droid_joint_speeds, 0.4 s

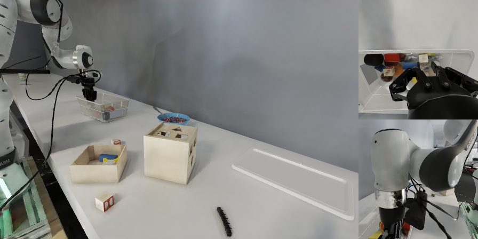R joints 20 22 26 -109 -13 129 46, 452 433 69, 1 0 -100, -13 99 0, 42. Camera 59 -748 357, 68 66 -32, 70 -71 4

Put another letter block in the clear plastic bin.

[-0.01, -0.02, 0.00, -0.01, 0.01, -0.01, -0.01, 0.52]
